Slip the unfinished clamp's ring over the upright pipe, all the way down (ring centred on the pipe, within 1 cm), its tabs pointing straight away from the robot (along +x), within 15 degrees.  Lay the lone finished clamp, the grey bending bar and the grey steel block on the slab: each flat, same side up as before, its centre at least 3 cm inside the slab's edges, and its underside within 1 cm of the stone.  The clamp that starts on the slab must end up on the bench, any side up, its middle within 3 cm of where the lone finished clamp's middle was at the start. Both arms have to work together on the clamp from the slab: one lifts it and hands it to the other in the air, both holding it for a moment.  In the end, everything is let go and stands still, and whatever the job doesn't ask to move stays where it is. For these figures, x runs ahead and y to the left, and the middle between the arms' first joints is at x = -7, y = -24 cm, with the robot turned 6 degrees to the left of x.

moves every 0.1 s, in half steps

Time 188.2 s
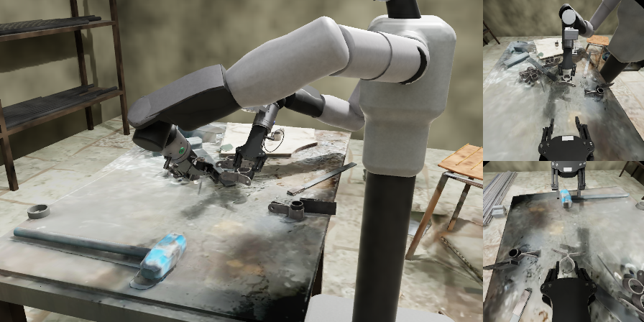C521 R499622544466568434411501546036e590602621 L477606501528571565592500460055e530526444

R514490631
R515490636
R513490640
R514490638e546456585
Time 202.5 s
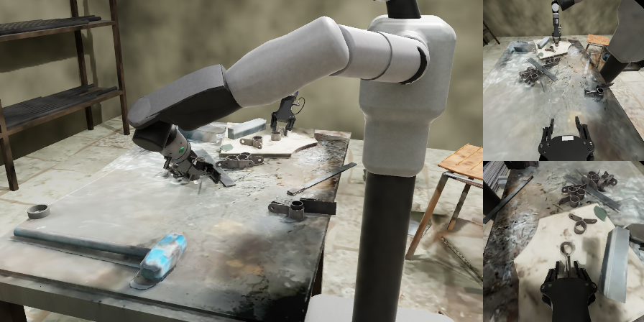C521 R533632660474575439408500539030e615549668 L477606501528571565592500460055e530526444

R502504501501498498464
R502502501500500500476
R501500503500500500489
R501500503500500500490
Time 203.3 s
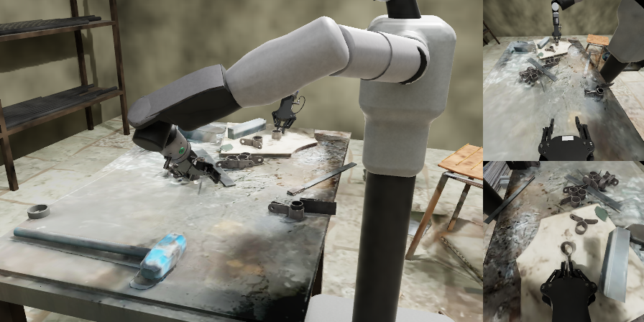C521 R534630660475575439408501538011e616548668 L477606501528571565592500460055e530526444

R497444501
R496450502
R496462502
R497480501
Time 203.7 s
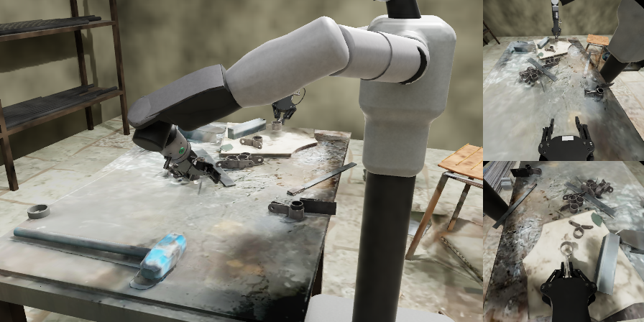C521 R534622660475575439408500538011e618546669 L477606501528571565592500460055e530526444

R498490499
hold
hold
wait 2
R494496483 L505500515
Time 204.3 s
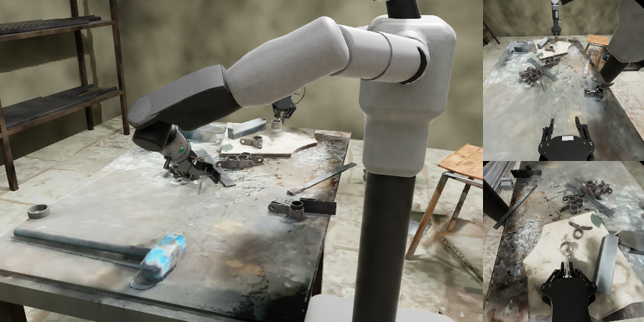C521 R534622660475575439408500538011e619546669 L477606501528571565592500460055e530526444

R488496465 L512502530503500499500
R476494426 L525504564
R468490396500500500490 L536506588503502499500e507524488
R465486373 L546504608504504498500e503532490
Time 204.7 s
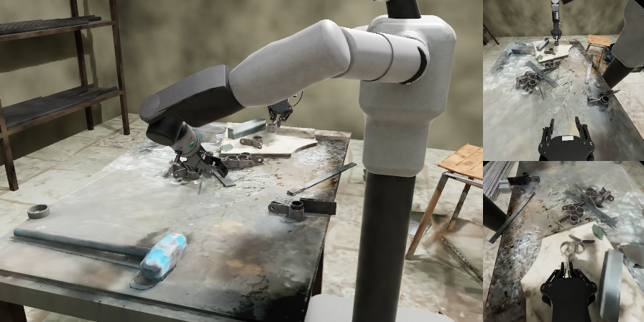C521 R528620644474575440408501540011e619545669 L481608515529570565592500460055e530527443

R463486369500500500490 L549504619506502497500
R460486366 L552508621504504498500
R462484362 L553508619504506498500
R461484364499498502490 L551508611504506498500e476522525
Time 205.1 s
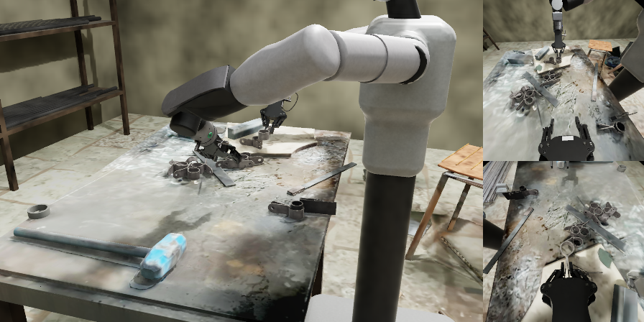C521 R521618622473576440409501542011e616547669 L489608536529568567591500460055e527528446

R460484363 L549510603e475528527
R461484361 L535506578
R461484361499498502490e429550482 L527504553
R462486367e426554475 L512504523
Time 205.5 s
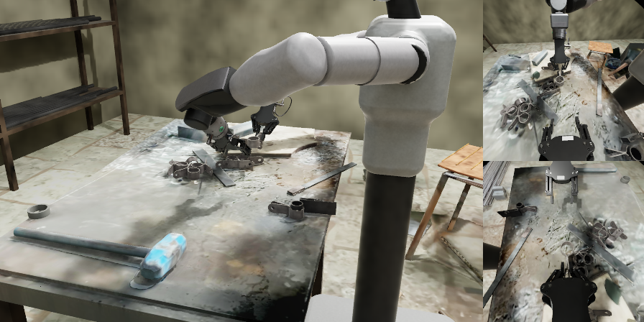C521 R511615593472576442410500543011e602554666 L496610552531567567591500458055e523532450

R468488368 L509502508
R477492401
R484492433
R490496469
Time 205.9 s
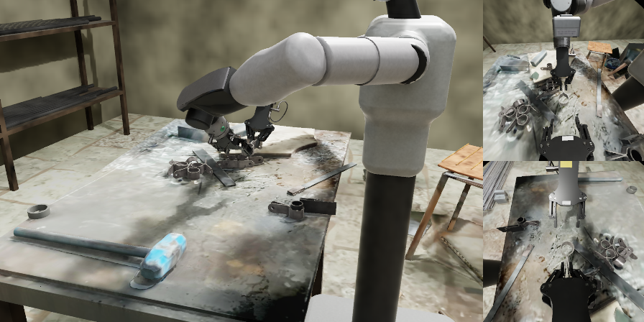C521 R507614576473576440409500542011e591560662 L496610553531567567591500458055e523532451

R497496489
hold
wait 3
L504502509
L508504518
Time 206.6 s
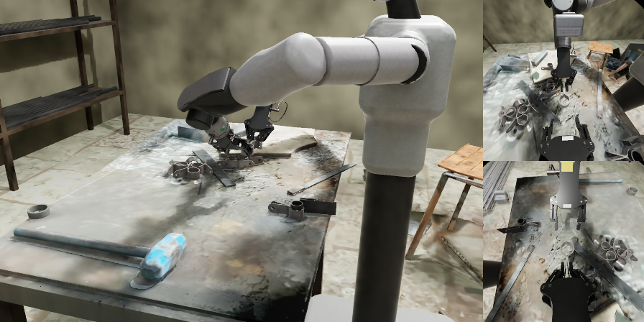C521 R507614575473575440409500542011e590560661 L497610554531567567591500458055e523532451

L521508540
L529512554
L532512556
L531510550
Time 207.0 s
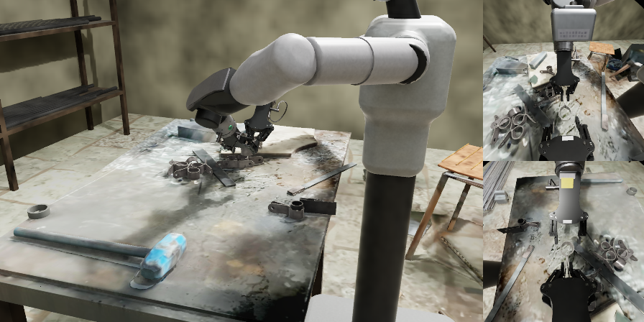C521 R507614575473575440409500542011e590560661 L501612564531567567591500459055e520533456

L522506534e491518516
L514504520e496518507
L507502508501502498460
L502502504501502498460
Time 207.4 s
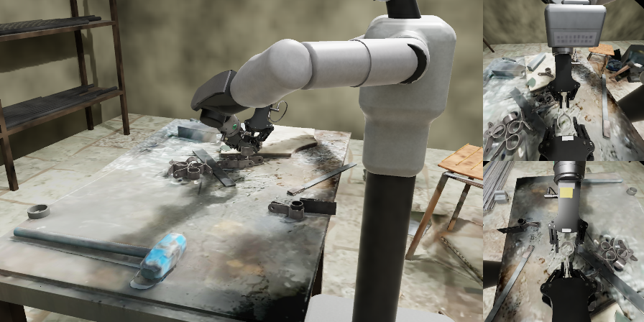C521 R507614575473575440409500542011e590560661 L503613567532567567591499458040e519535457

L499500502502502501460
L502500501502500501464
L502500501500500500464
L502500501500500500464
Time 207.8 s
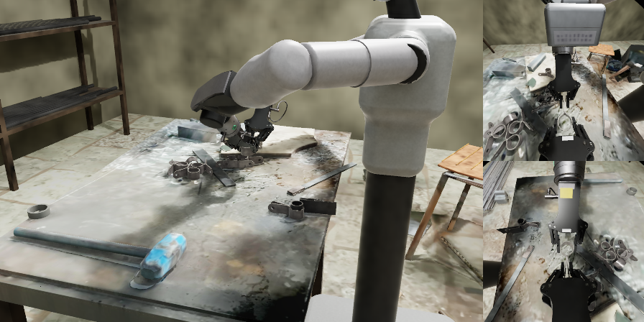C521 R507614575473575440409500542011e590560661 L503613567532567568591500458036e519535457

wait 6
R498500499500502500524
R498500499500502500524
R500502500500500500519
hold
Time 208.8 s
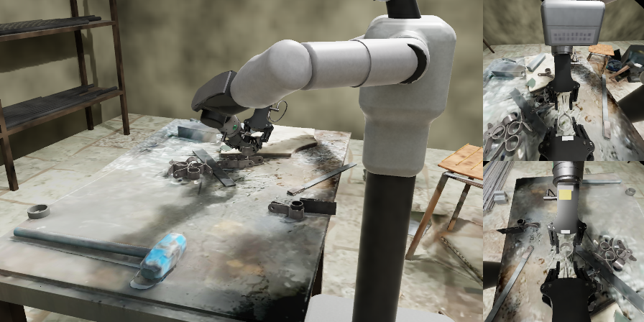C521 R506613575472575440409500542034e590560662 L504613567532566568591500458036e519535457

hold
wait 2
R503500506 L493500489
R506500513 L488500477
R509498536500502500505 L476506449
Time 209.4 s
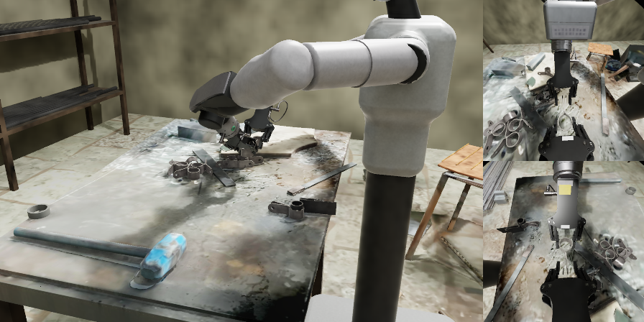C521 R507614577472575440409500542034e592559662 L503613564532566567590500457036e520535455

R511496553500504500505 L472510428500496500490
R502488587500508500509 L470526408500488500490
R494480610500510500507 L476538398500486500490e550526434
R480476637502516501510 L483550390500484500490e555532433
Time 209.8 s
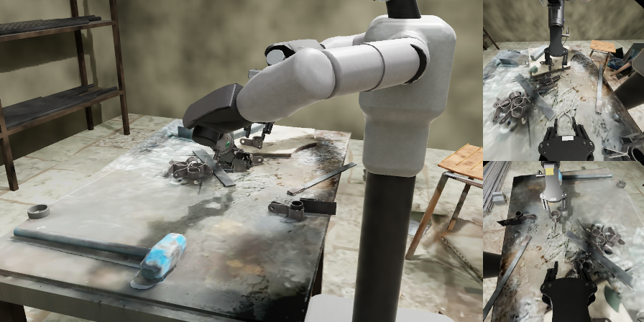C521 R508611594470575441411501546044e600555666 L498619546528567569593500463036e527538446

R477472642501518503507 L485552394501482498490
R475470645501518503510e542486508 L489556412501484498490
R479472643502518501507e532492505 L492562430498488499490
R480474641500518500510 L497558461498494499490
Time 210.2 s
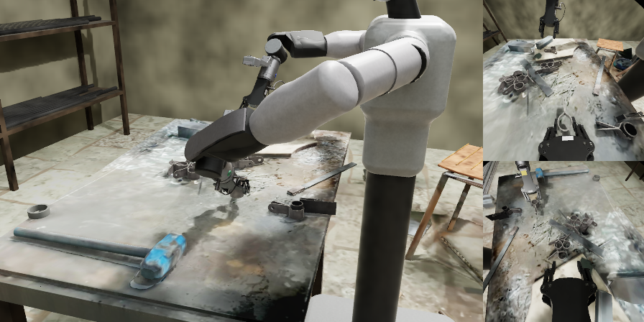C521 R504606618464575445416500555054e607552668 L495628531522566572596500471036e533541439

R480474641500518500507 L499550481
R477470642502518501510 L502532497
R478468640502518501507 L503520499e502516501
R479468636501516503508 L502508501500498500520e504512498
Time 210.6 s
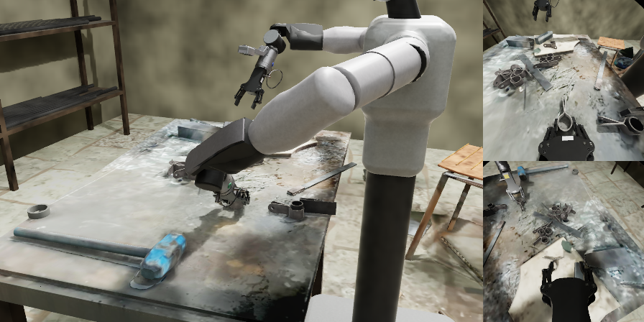C521 R501601650458576450424501565067e607550668 L495635529521567572596500472037e533544440

R478468629501516503505 L500502500500498500520
R482476594499512502500 L502502497500498500518
R485480561499508502500
R491490527
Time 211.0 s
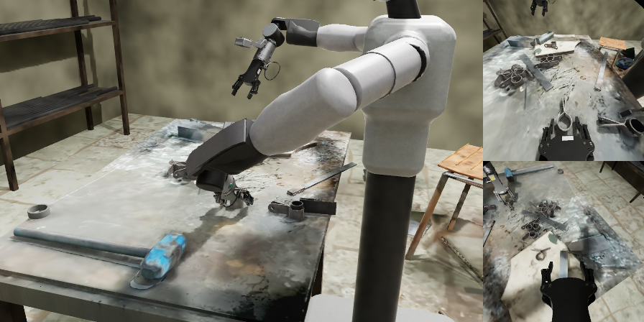C521 R498598666454575453429501570070e603549668 L495635529520566572596500473055e533544439

R495494509
hold
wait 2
L499488497
L498476496
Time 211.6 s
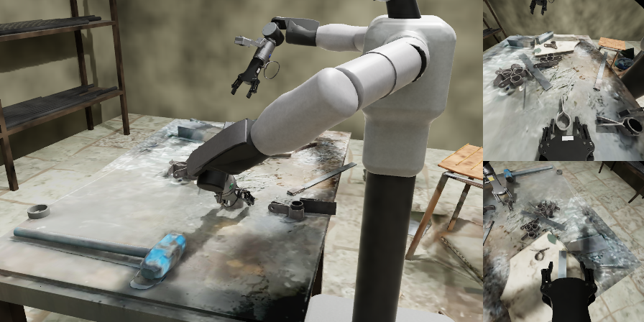C521 R498597667454575453429501571070e602549667 L496635528521567572596499473055e534544438

L504454500500504500500
L514438508502506501500
L543444530503514502500
L571456549502520501500
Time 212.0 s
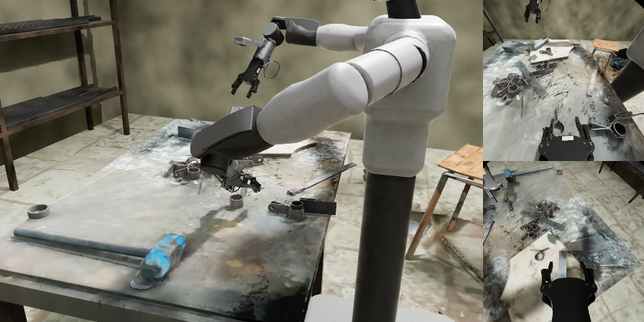C521 R498597667454575453429500571070e602549667 L503626531526566570594499466055e536541436

L594468564503526499500
L600474570504528500500e494512506
L608482572503528499494e486520513
L614488574503528499494
